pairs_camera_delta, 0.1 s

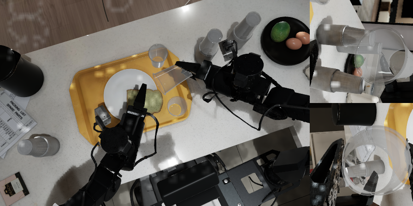R 75 -90 621, -83 -35 44, 38 23 90, 51. L -36 -22 627, 21 -86 47, 20 -43 -88, 85. Camera 865, 0 -17 -99

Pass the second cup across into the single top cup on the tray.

R: position x=-7 y=+3 z=+3 rotation rx=-3.5 ry=-4.0 rz=+1.2 grip=-2 | L: position x=-3 y=-5 z=-7 rotation rx=+0.3 ry=+4.4 rz=-3.3 grip=+1
